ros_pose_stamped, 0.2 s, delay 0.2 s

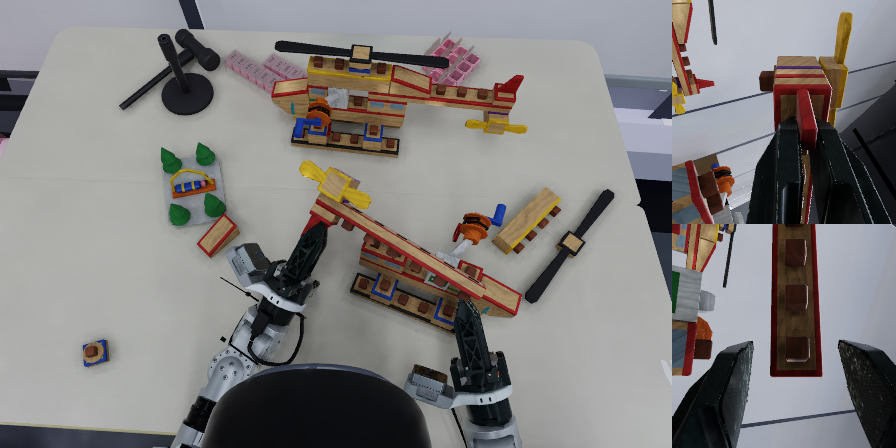R 202 -152 173, 90 23 36, -41 27 87, 48. L 298 18 169, 73 -47 50, -42 27 87, 6. Camera 63 -5 700, 42 1 -91, 1 -100 0
right_pose: {position: {x: 0.2016, y: -0.1517, z: 0.1730}, orientation: {x: 0.258, y: 0.505, z: 0.546, w: 0.617}}
right_gripper: {position: 0.0481}
left_pose: {position: {x: 0.2976, y: 0.0176, z: 0.1686}, orientation: {x: 0.439, y: 0.238, z: 0.414, w: 0.761}}
left_gripper: {position: 0.0057}

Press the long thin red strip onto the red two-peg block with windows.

right_pose: {position: {x: 0.2171, y: -0.1476, z: 0.1791}, orientation: {x: 0.258, y: 0.505, z: 0.545, w: 0.617}}
right_gripper: {position: 0.0491}
left_pose: {position: {x: 0.2975, y: 0.0176, z: 0.1688}, orientation: {x: 0.440, y: 0.238, z: 0.414, w: 0.761}}
left_gripper: {position: 0.0000}
